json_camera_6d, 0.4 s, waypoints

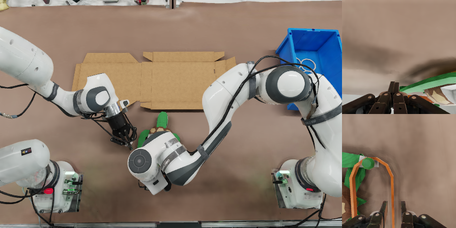R -81 266 962, 3 37 93, -14 92 -36, 23. L -183 151 1016, 35 87 34, 89 -43 16, 0. Camera 1036, 0 -36 -93
{"right": {"position": [-0.081, 0.266, 0.962], "rotation": [0.990, 0.119, -0.076, -0.139, 0.921, -0.365], "gripper": 0.023}, "left": {"position": [-0.183, 0.151, 1.016], "rotation": [-0.285, -0.249, 0.926, 0.891, -0.426, 0.160], "gripper": 0.000}}

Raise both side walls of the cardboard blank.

{"right": {"position": [-0.071, 0.240, 0.915], "rotation": [0.980, 0.174, -0.095, -0.196, 0.915, -0.352], "gripper": 0.022}, "left": {"position": [-0.189, 0.110, 0.972], "rotation": [-0.279, -0.283, 0.918, 0.902, -0.406, 0.149], "gripper": 0.000}}
